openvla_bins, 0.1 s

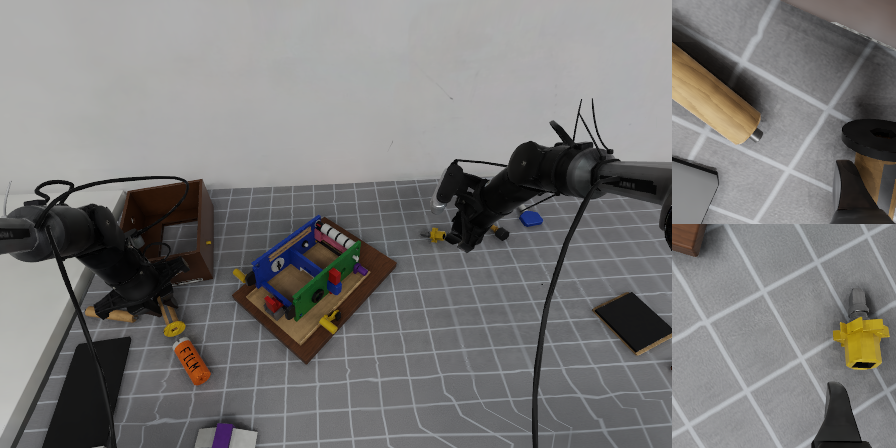R 224 10 699, -23 40 89, 45 -76 46, 37. L -295 141 646, 14 61 78, 84 -50 24, 19. Camera 597, -3 -66 -75

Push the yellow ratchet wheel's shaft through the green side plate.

128 128 128 128 128 128 95 129 127 127 129 127 126 0
